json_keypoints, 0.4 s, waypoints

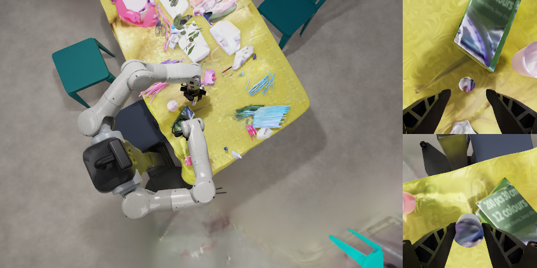R 332 -4 105, -18 4 -98, 23 97 0, 36. L 470 173 84, -17 -19 -97, -77 64 1, 51. Camera 324 -162 1429, 6 9 -99, 87 -49 1
{"right": {"points": [353.5, -8.8, 223.3, 325.3, -31.1, 105.4, 338.5, 23.7, 105.3]}, "left": {"points": [490.6, 196.4, 200.1, 442.9, 196.0, 84.3, 497.4, 150.3, 83.9]}}

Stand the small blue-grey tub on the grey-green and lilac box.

{"right": {"points": [350.5, -1.6, 225.3, 327.8, -21.0, 106.8, 335.1, 24.3, 106.9]}, "left": {"points": [490.7, 196.6, 200.0, 443.5, 195.6, 84.3, 497.0, 150.8, 83.9]}}
